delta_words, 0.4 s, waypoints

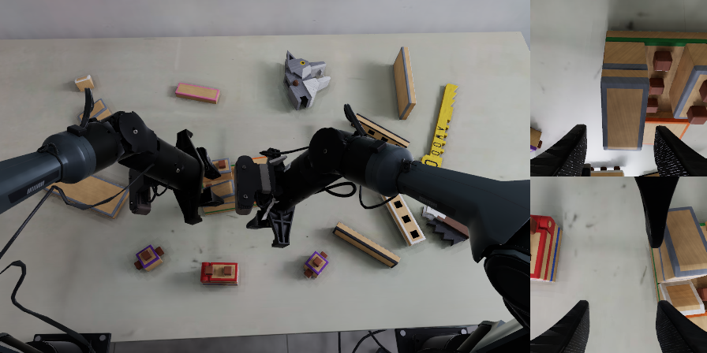R -5 620 237, -50 86 -4, -7 1 100, 45. L -78 624 281, 49 87 8, -17 1 99, 49. Camera 717, 2 90 44, 100 -2 0

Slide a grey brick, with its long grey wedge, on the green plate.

R right 0 tipaway 0 close 1 L right 21 down 36 away 6 tipaway 0 close 1
